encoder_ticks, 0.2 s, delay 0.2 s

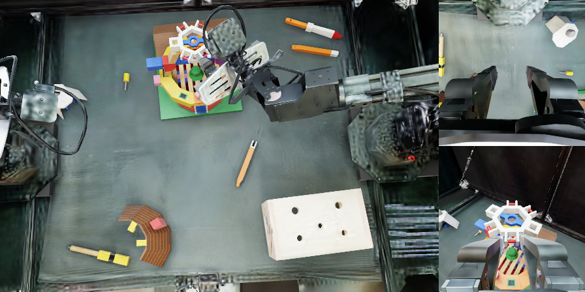R joints -1 -2 20 113 -50 -88, 150 -20 246, 70 51 -49, 58 -82 -2, 19. L joints -1 -38 25 0 103 -2, 4 326 273, 1 0 -100, 100 1 1, 37. Camera -191 -26 901, 23 -2 -97, -5 -100 0
2040,2029,2276,3338,1477,1049,19,2041,1613,2337,2051,3216,2030,37

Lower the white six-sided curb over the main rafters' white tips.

2040,2039,2279,3334,1479,1055,0,2041,1613,2337,2051,3216,2030,38
